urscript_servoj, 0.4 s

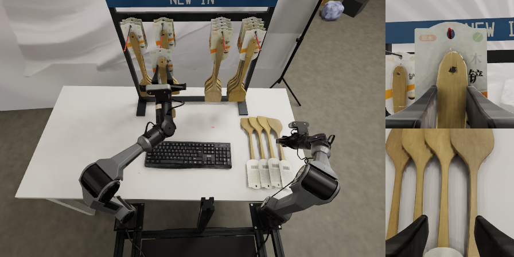R joints -46 90 -50 35 42 -58, 313 -422 127, 49 13 -86, 2 -99 -14, 44. L joints -41 89 -69 -50 -56 54, 425 131 477, 93 5 37, 6 -100 -1, 27. Camera -146 24 1016, 51 0 -86, 0 -100 0
servoj([-0.8008, 1.5671, -0.8803, 0.6120, 0.7368, -1.0194]) # right
rq_move(141) # right
servoj([-0.7173, 1.5565, -1.2103, -0.8681, -0.9800, 0.9376]) # left
rq_move(185) # left

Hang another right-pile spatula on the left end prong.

servoj([-0.8323, 1.7897, -0.9441, 0.8597, 0.6647, -1.2807]) # right
rq_move(144) # right
servoj([-0.7146, 1.5744, -1.2243, -0.8755, -0.9924, 0.9444]) # left
rq_move(255) # left
